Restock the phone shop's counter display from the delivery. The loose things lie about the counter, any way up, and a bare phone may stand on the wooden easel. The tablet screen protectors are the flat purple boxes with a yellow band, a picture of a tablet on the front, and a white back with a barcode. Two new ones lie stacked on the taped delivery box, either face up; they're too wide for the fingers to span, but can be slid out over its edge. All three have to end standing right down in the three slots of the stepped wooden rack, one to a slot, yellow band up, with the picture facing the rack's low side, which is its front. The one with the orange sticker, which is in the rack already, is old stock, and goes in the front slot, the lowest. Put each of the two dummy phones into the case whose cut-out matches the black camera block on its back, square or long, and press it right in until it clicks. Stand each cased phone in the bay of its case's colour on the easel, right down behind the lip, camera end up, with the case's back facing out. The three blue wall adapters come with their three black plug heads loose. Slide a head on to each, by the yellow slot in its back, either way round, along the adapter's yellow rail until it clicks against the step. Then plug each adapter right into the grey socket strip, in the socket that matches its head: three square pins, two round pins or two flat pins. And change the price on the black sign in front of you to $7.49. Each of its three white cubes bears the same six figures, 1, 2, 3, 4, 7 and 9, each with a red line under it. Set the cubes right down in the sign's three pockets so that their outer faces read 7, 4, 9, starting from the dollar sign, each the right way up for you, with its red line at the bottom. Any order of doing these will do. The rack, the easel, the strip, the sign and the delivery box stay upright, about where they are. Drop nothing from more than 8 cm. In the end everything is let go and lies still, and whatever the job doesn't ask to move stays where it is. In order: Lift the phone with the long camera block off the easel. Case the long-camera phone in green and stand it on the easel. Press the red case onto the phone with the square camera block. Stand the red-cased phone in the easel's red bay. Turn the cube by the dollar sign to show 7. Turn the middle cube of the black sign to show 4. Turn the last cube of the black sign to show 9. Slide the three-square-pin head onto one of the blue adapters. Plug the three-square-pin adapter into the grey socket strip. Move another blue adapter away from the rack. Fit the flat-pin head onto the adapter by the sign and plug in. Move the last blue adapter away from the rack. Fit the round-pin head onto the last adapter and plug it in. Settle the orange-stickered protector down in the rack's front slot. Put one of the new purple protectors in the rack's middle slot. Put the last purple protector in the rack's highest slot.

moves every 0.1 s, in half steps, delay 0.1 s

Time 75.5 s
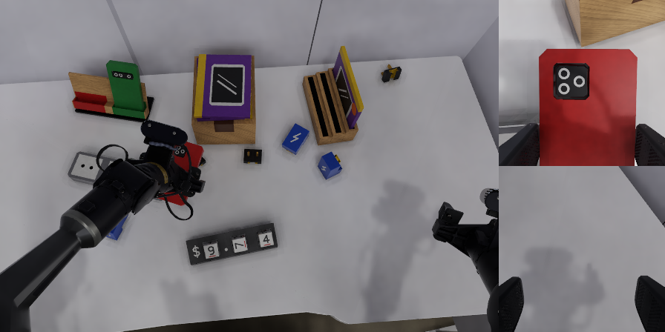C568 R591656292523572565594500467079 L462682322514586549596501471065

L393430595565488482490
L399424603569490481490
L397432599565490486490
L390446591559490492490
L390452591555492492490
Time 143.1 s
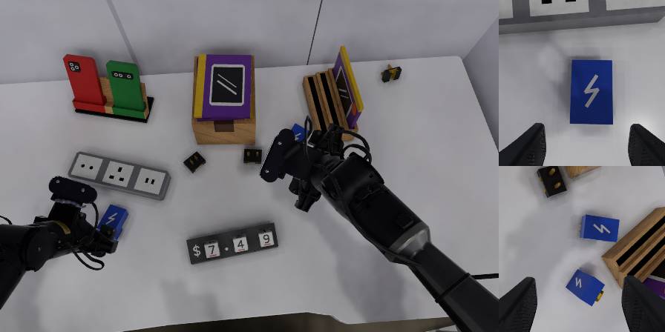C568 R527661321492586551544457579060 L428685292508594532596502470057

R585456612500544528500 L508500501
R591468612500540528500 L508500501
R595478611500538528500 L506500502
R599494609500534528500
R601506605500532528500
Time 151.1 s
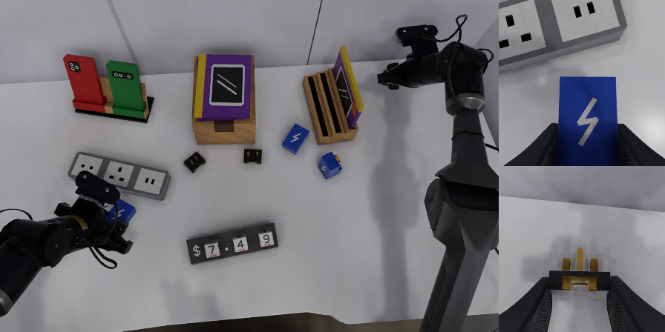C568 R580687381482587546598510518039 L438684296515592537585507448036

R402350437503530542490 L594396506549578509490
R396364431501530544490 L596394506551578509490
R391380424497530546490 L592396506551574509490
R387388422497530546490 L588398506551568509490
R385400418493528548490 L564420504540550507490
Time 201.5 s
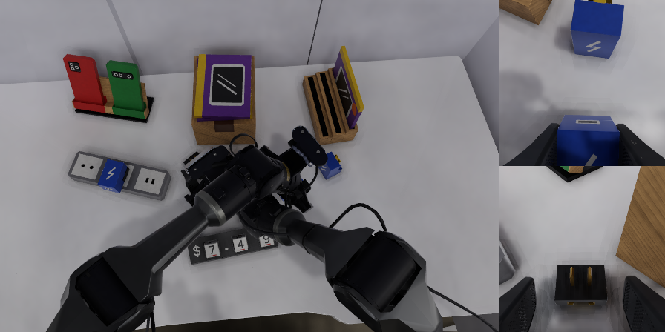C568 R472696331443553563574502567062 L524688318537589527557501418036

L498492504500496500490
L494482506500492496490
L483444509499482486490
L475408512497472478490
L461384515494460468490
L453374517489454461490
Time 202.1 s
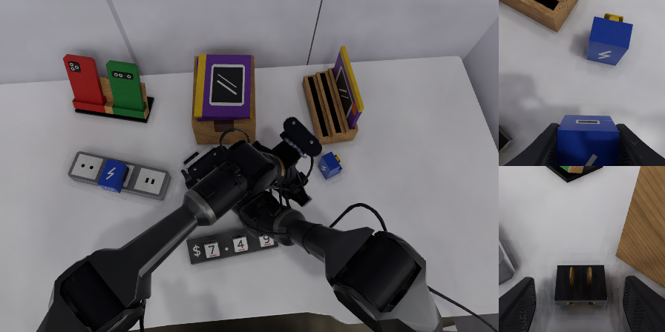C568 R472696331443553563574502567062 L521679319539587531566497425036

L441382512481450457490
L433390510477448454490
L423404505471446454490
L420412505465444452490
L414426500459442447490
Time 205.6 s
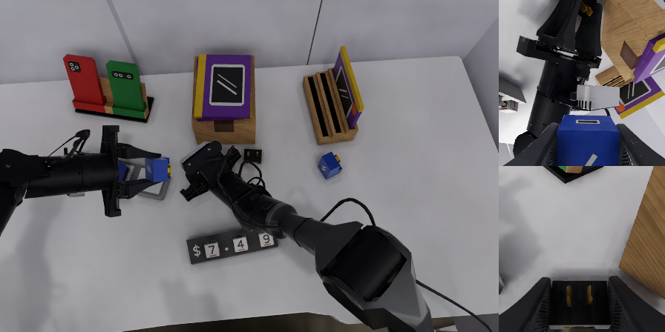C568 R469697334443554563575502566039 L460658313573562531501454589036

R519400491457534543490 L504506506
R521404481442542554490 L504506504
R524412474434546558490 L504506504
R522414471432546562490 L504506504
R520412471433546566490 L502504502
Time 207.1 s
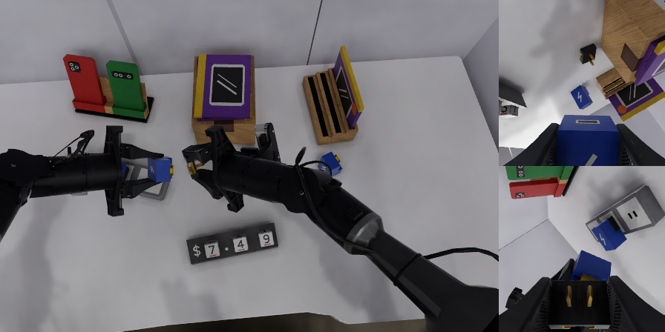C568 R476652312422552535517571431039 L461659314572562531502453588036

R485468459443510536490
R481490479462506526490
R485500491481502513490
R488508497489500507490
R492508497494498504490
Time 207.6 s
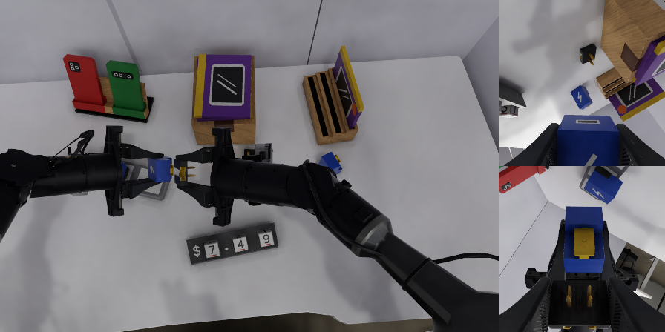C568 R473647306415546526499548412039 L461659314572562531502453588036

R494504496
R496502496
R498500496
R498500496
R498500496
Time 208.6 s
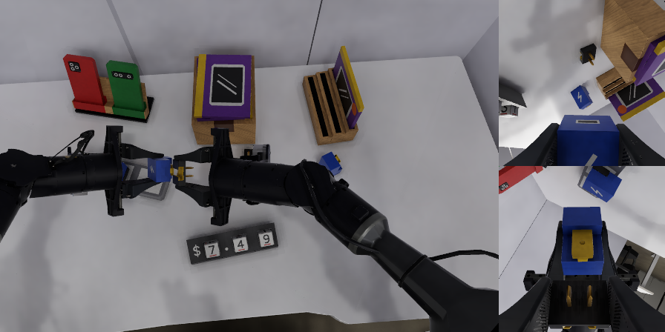C568 R472648306414545525498547412039 L461659314572562531502453588036

R506510498504496506490
R504508500504496506490
hold
hold
hold
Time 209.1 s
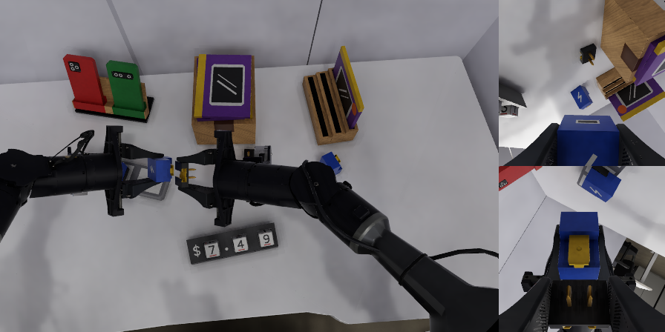C568 R473649306413542525498548412039 L461659314572562531502453588036

hold
hold
R498504502
R494508506
R491512507
R489512507
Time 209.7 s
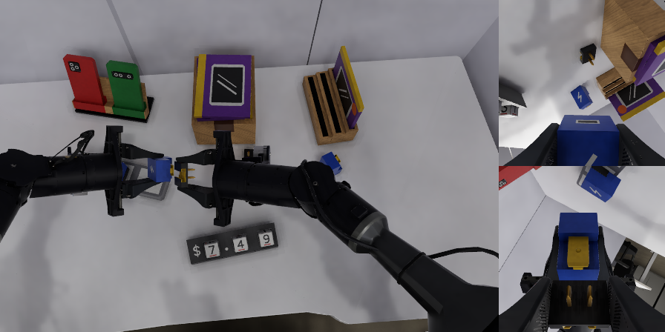C568 R472650306413542524499548412039 L461659314572562531502453588036

R489508507
R492502505
R494496506
R496492506
R496492506
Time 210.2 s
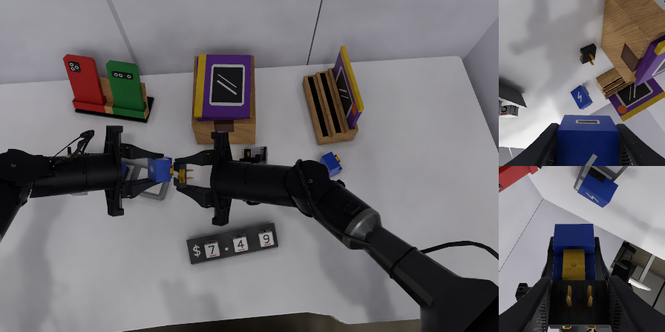C568 R471653307413543523499547412039 L461659314572562531502453588036

R496492504
R496492504
R498492504
R498494502
hold
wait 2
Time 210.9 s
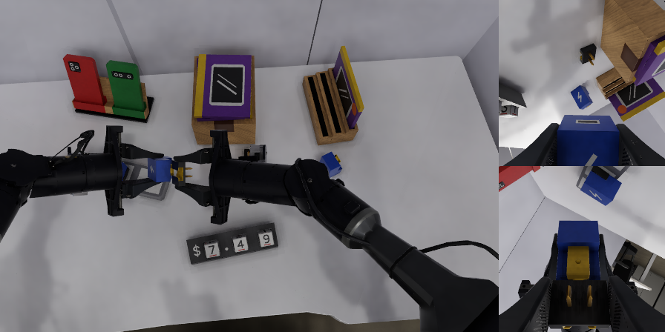C568 R471652308412542524499548412039 L461659314572562531502453588036

hold
R500502502
R498504502
R496504504
R496506504
R496506504
R496506504
R496508506
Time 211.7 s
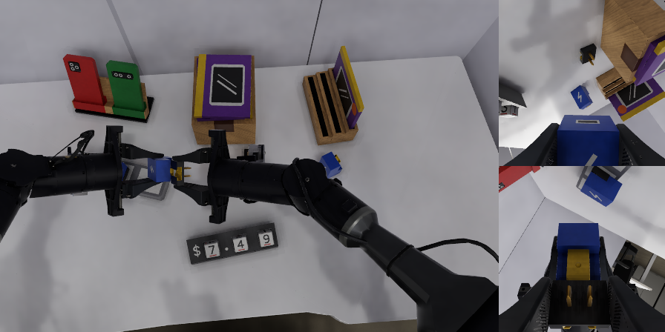C568 R470652308412542524499548412039 L461659314572562531502453588036

R494510506
R494512506
R491516507
R494514506 L502500496
R500500500 L504498494
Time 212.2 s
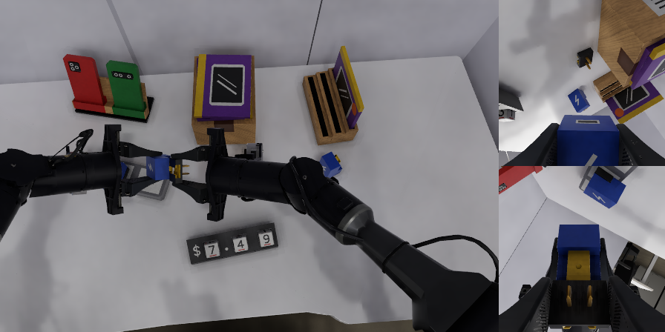C568 R469653309412541525498548412039 L460660315571562533501452588036

R500500500 L507498492
L506498494
L506498494
L506498494
R502502502 L506498494
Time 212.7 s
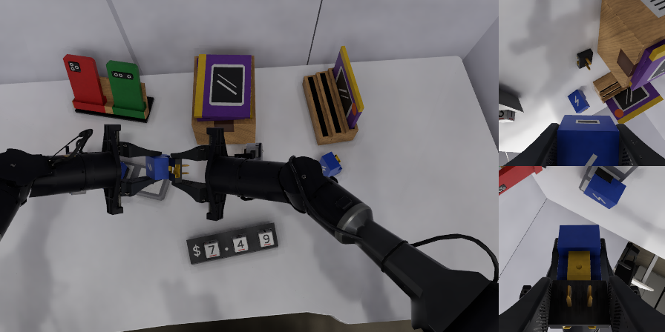C568 R469653310412542525498548412039 L460660315571562533501452588036

R504502504500498496490 L504498494
R504500504 L504498496
R502498502
hold
hold
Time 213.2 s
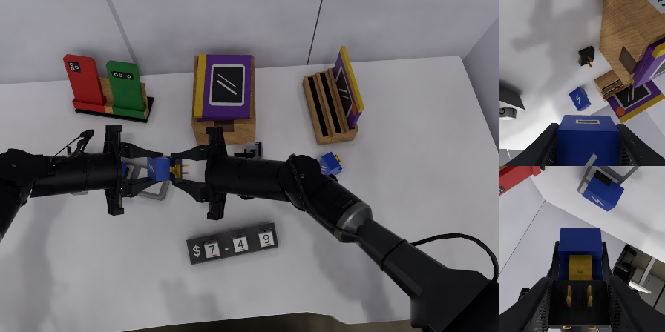C568 R469653310413543524499548412039 L461660314572562532502453588036

R500500502
R500500504
R498502504
R496504504
R494506506
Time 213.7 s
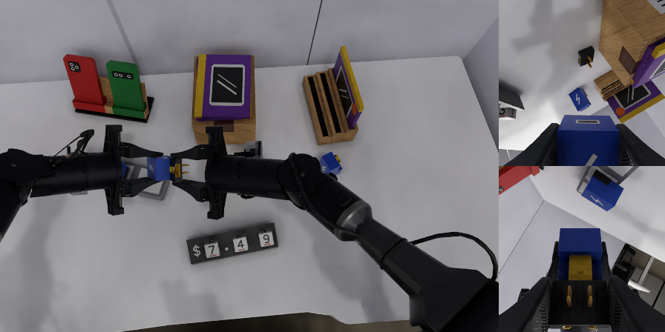C568 R469654310413543523500547412039 L461660314572562532502453588036

R492508505
R492506505
R493504508
R494504506
R496502504
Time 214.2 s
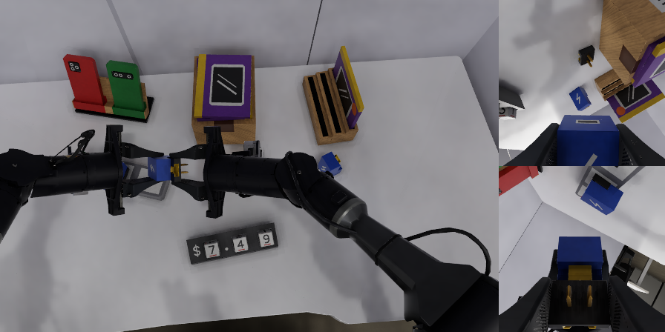C568 R468655311413544523501548412039 L461660314572562532502453588036

R496500502
R498500502
hold
hold
hold
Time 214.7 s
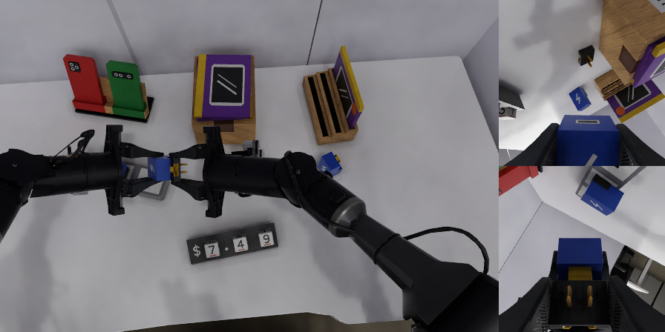C568 R468656311413543523501548412039 L461660314572562532502453588036

R498516504500502496490 L507490492500504498490
R500532506500504494490 L515480483500508494490
R501544510499504490490 L524472476499512492490
R503554512497506488490 L530464468499514488490
R507566515495506486490 L539456463499518486490
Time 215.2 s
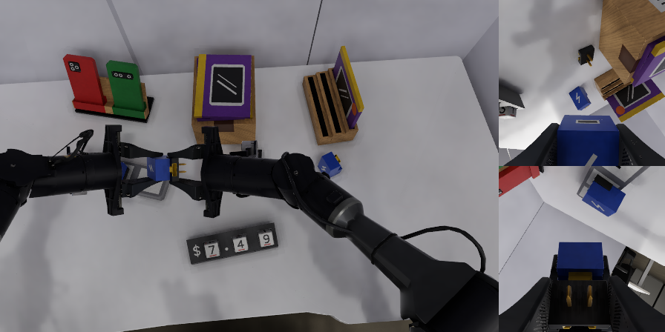C568 R467656311413543524500548412039 L461659314572562532502453588036

R509576519495508484490 L545448457501520484490
R511586521495508482490 L551440451501522482490
R512596523493510480490 L558432446501526480490
R514606525494510476490 L564426440502528476490
R518618529492512473490 L573418431500530474490
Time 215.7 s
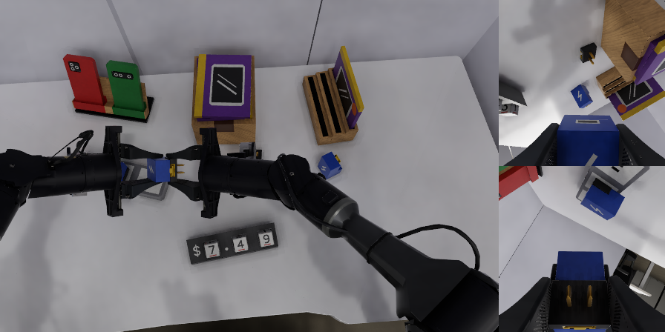C568 R466658311414544524500548412039 L461659313572562531502453588036

R520612527492512475490 L573418431500530474490
R520606525494512476490 L573420433500530474490
R520606525494512476490 L573420433500530474490
R522606526494512476490 L573420431500530474490
R519580521495510482490 L556440448499524482490
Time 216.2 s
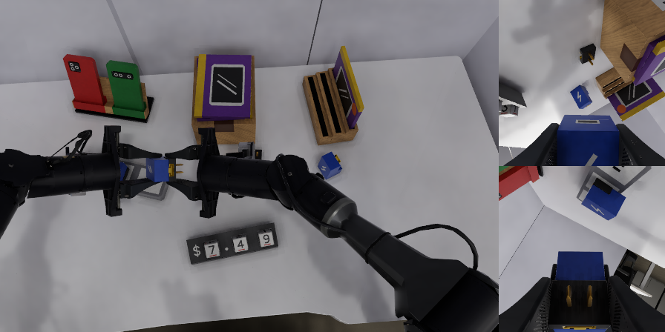C568 R466658312414544525499548412039 L460659314572562531502453588036

R515560515497508486490 L543456461499518486490
R513548513499506488490 L534466470501514488490
R511552513497506488490 L534466472501512490490
R509542511499504490490 L525474480501510492490
R507534509499504492490 L521482485500506494490
R507528509498502494490 L517486491500504496490
R506522506500502494490 L512490495
R506518506 L510494497500502498490
R506514506500502496490 L508498499500500498490
R504510504 L504500502500498500490
R504506502500500498490 L502504506
R504500502 L497506508500496502490
L499506508
R504502502 L500506506
L500506506
L500506506
L500506506
L500506506
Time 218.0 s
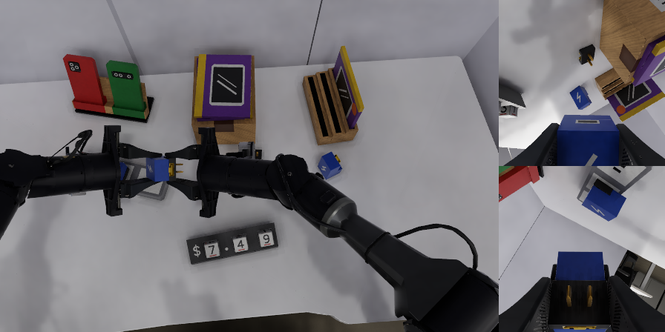C568 R466658312414544525499548412039 L460659314572562532502453588036

L498504506
L498504504
L498504504
L498504504
L498504504
L498504502
L498502502
L498502502
L498502502
L498502502
L498502502
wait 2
R498500500500500500523 L498502502
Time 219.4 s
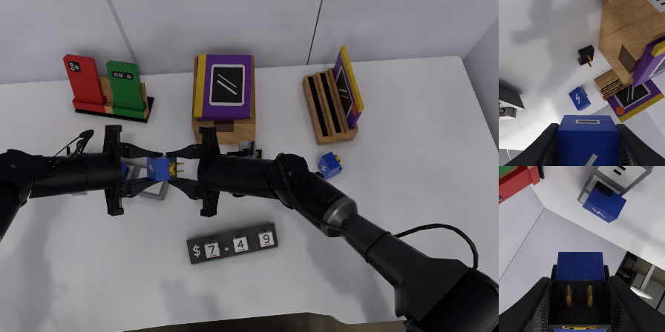C568 R466658312414545525499548412039 L461659314572562532502452588036

R498498498500500502523 L498502502
R508496499500500500515 L496502502
R516496497 L496498504
R543486489504498496500 L496498504504504504490
R570476479508498495500 L498500504507510509490
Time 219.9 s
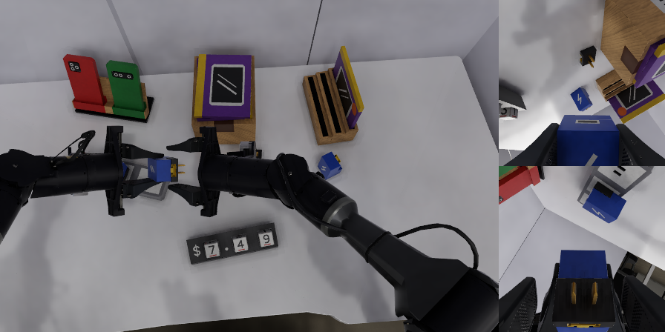C568 R467658312415545526499548412060 L461660314572562531502453588036

R594480472523488482500 L491508509518528527490
R608490467538480469500 L489514513531546542490
R617506466551472455500 L485522515538562555490
R623516466556468448500 L481526517540568563490
R623520466558466444500 L479526519540572565490
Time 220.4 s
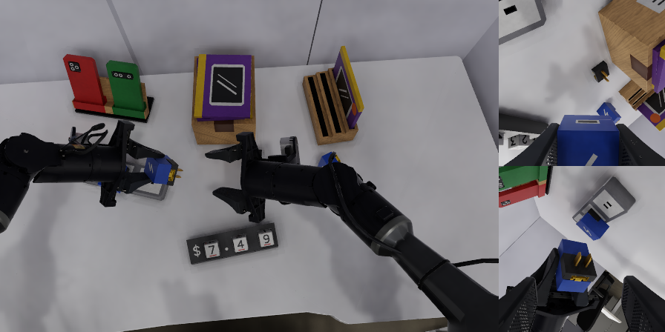C568 R487656308421554529517564425060 L459664316562574525535445575036

R625522466558466442500 L477526520538572567490
R625520466556466440500 L474524522536574567490
R624520468554466438500 L474522524536574567490
R626518470554468436500 L474520526532576566490
R626520470553468433500 L474518530529576568490
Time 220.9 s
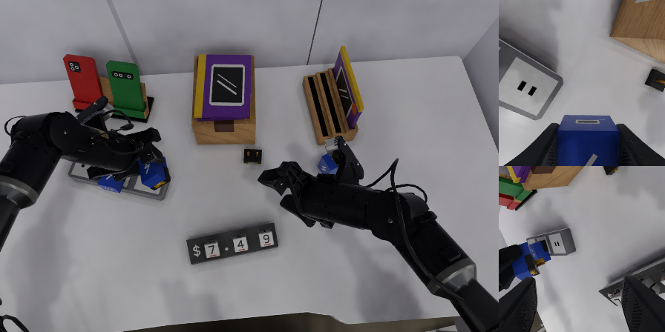C568 R513659303439570537559571462060 L454670320535592519587461530036

R626518472551468431500 L476518530526572564490
R626516472551470429500 L476518530524568562490
R626514472549470427500 L482526525517548543490
R626514472547472425500 L489532519512530529490
R620510478545474427500 L493524516507514513490
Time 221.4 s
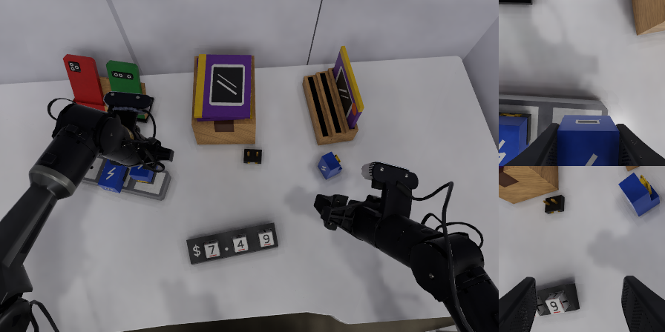C568 R539661297465577553591541500060 L451677325507597523598497482036

R612506479541478431500 L497518510506508506490
R581502487530484448500 L498506506504504502490
R553500492520488465500 L500500506
R526500498511494481500 L500496504
R512500499509496491500 L500496504
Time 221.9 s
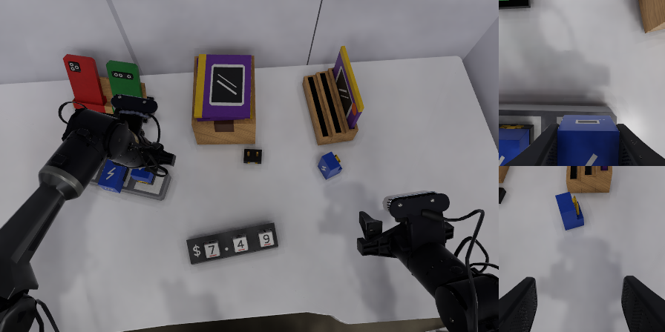C568 R556662294486574566598503518060 L450680326505597524598500479036

R506498500504498496500 L500496504
L500496504
L500496504
L500496502
hold
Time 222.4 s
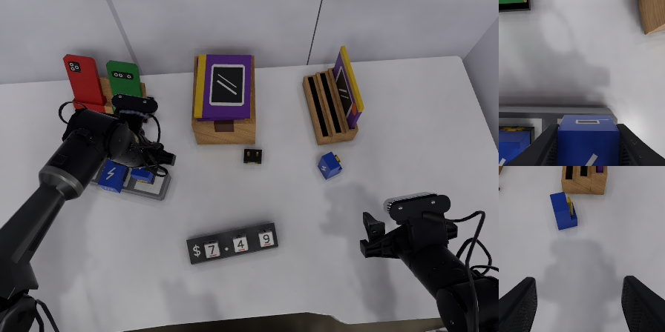C568 R558662294487573567598499519060 L450680326505597524598501478036

hold
hold
hold
hold
L498506502
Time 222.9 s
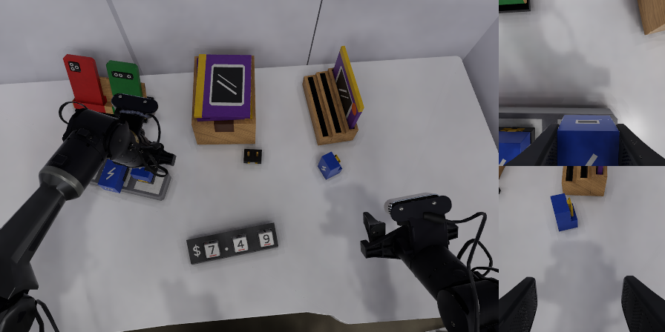C568 R558662294487572568598500519060 L450680326504597525598501478036

L496512504
L494516504500498500490
L494514504
L494516504
L494520504
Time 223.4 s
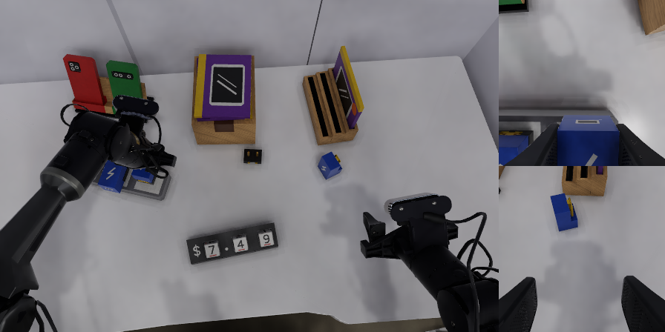C568 R558662294487572568598500519060 L450681326505597525597501478036

L494522502
L492520501
L492514501
L494510502
L494508502
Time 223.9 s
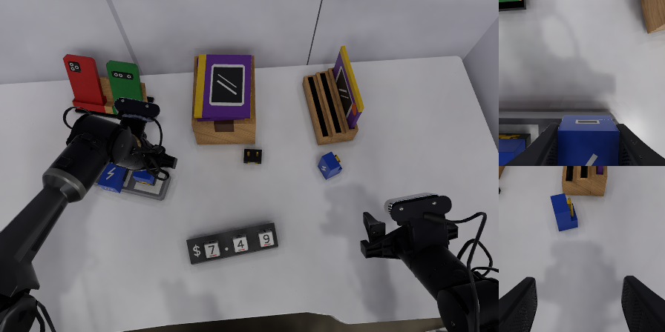C568 R558662294487572568598500519060 L450683326505597526597501477036

L494508502
L494510502
L494508502
L496504502
hold
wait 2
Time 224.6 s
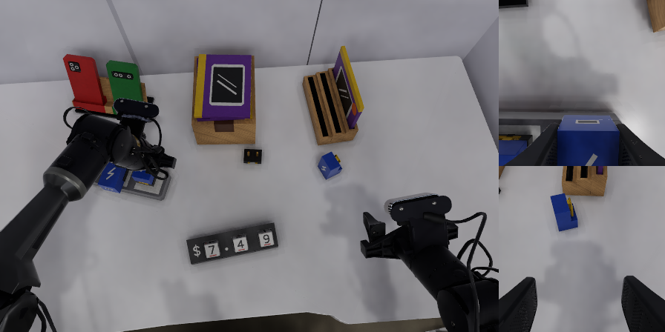C568 R558662294487572568598500519060 L450684327504597525598501478036

hold
L500502500
L498504500
L500506500
L502508500
L502508500
L502508500
L502512498
L502516498
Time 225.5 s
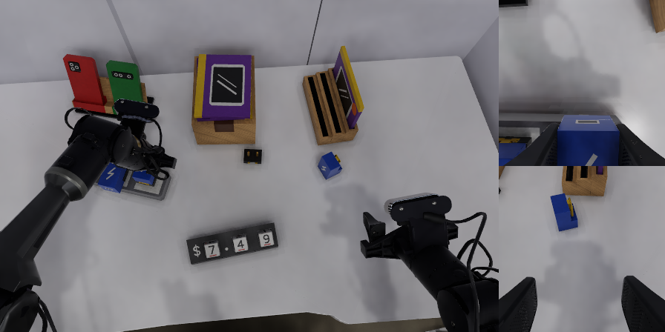C568 R558662294487572568598500519060 L449685327504597525598501478036

L502514498
L502516500
L502516500500500498490
L502512500
L502512500
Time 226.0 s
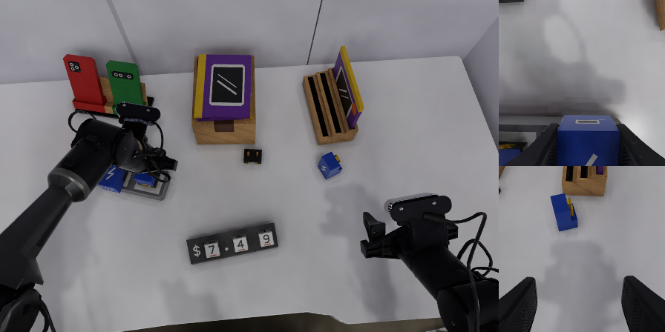C568 R558662294487572568598500519060 L450688327504597525598501479036

L500512500
L500510498
L500508498
L500504498
L500504498
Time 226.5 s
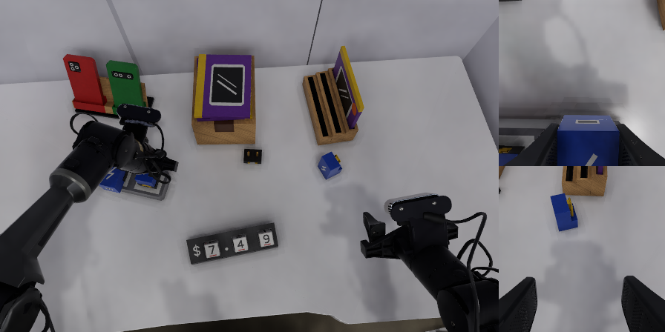C568 R558662294487572568598500519060 L450689327505597526598501479036

L500504498
L502504498
L502504498
L500504498
hold
L500500500
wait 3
L498512494496500502490
L497526488492500503490
L497524488492500503490
L497522490492500503490
L496508496498500502490
L498494504502500500490
L498494502
hold
L500498502500500500523
L500498502500500500523
L500496502502500500514
L500496500
L502496500
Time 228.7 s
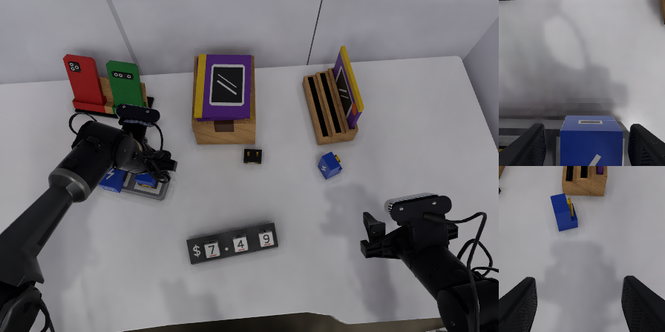C568 R558662294487572568598500519060 L449690327505597525598501479057

L502496500
L502494500
L500488498
L500482494500500500500
L505456484498498496500
L512432477499494492500
L538424474498476474500
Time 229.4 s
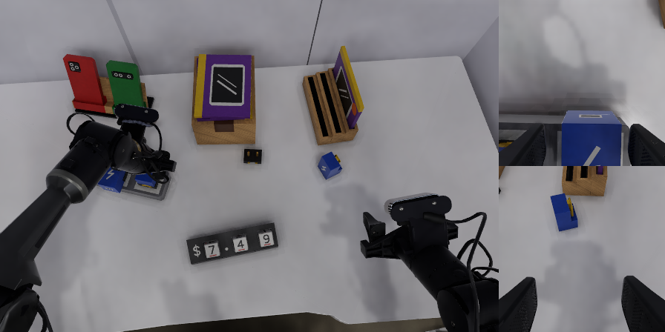C568 R558662294487572568598500519060 L449687326505597525598500479057

L564430476495460456500
L592452478488444441500
L606470477480438433500
L617486482475436430500
L621496486469436430500
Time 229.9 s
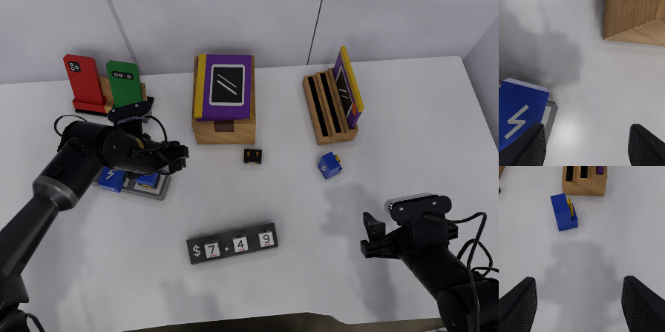C568 R558662294487572568598500519060 L463678322527593524594469512057

L623502490463436431500
L623510492458436433500
L623516494454438437500
L620516498452438439500
L620514502450438442500
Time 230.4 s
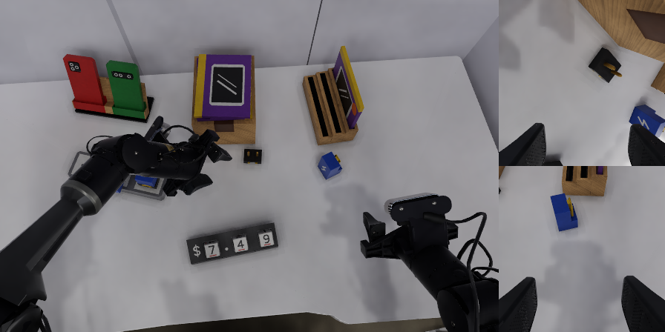C568 R558662294487572568598500519060 L487678321557579523555443560057

L620512504448438442500
L622512506446438444500
L622508508446438444500
L622506510444440446500
L621504512443440448500
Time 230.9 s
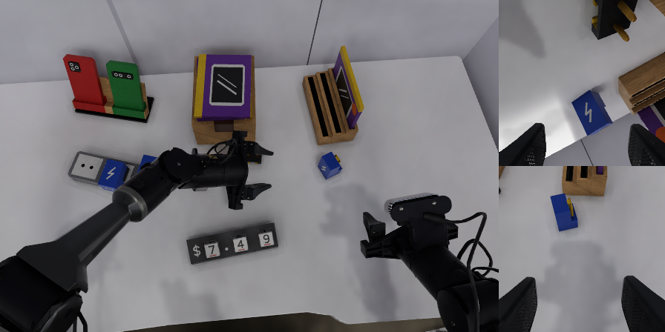C568 R558662294487572568598500519060 L512682322573563527501460592057

L615506512447444450500
L610508507449446454500
L580508505462462465500
L552504504474474476500
L526500502485488487500
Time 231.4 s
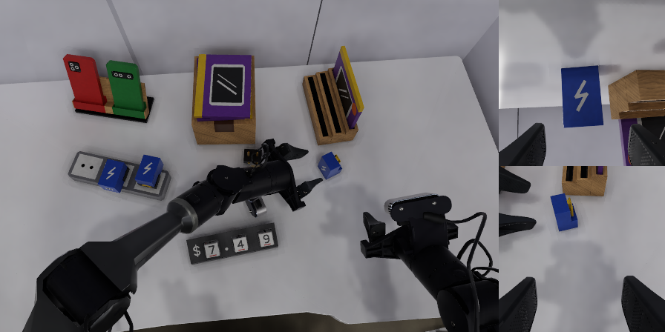C568 R558662294487572568598500519060 L532685324577552538459495591057

L514496501492496493500
L510496499
L508496499
L508498497
L508500497
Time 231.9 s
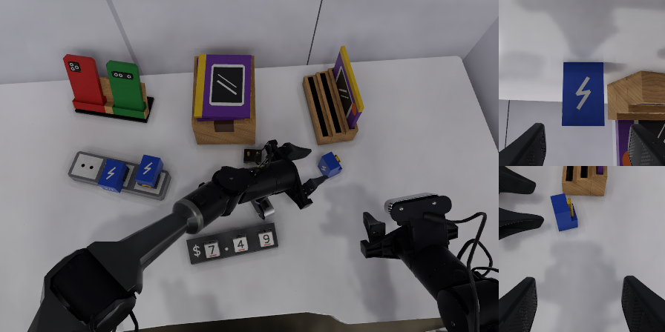C568 R558662294487572568598500519060 L534685325577551539455501589057

L506500496
L504500496
L504500494
L504498496
L502498496
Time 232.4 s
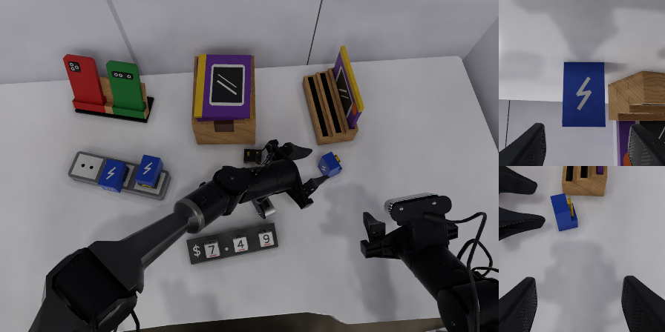C568 R558662294487572568598500519060 L534685325577551538455501589057

hold
hold
hold
L514508507
L525514512
L523514512
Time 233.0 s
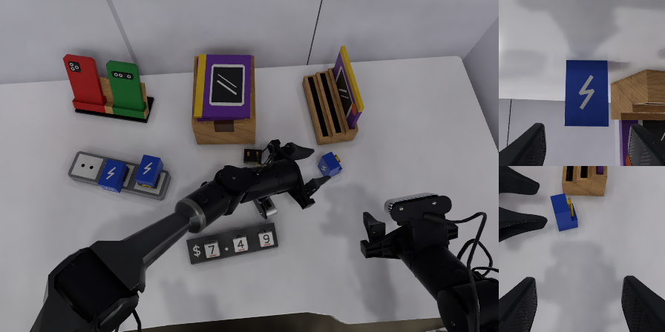C568 R558662294487572568598500519060 L536685325578550538456501590057

L519516511
L517514513
L517512513
L515510513
L509508511
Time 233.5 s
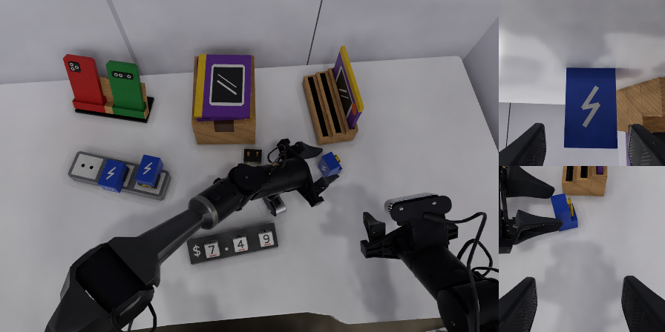C568 R558662294487572568598500519060 L540688327578550537456501590057

L509506511
L509506511
L511508511
L507506509
L503504508
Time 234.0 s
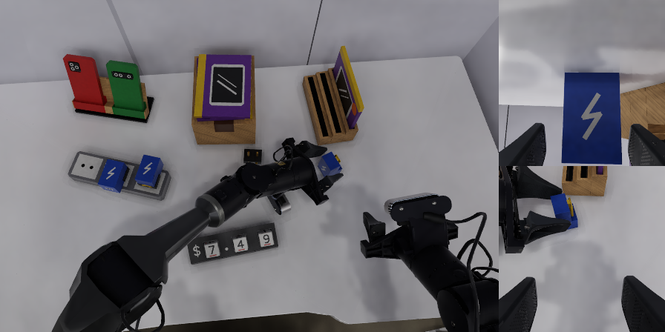C568 R558662294487572568598500519060 L543690328578550537457501590057

L500502506
L500500506
L500500506
L498498506502496500467
L498500504502498500467
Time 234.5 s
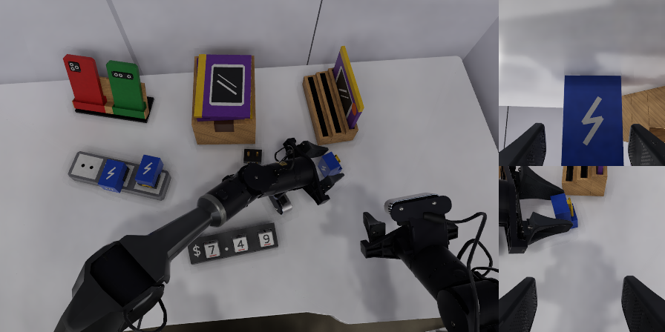C568 R558662294487572568598500519060 L543690328578551537457502590050

L498500502502498500481
L498500502502498500489
L498500502500498500489
L498500500500500500489
hold
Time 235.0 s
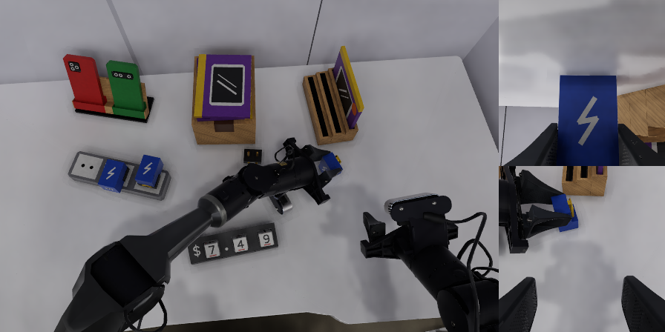C568 R558662294487572568598500519060 L543690328578550538456501590036

hold
hold
hold
L500492500
L500482498
L498464496508506505490
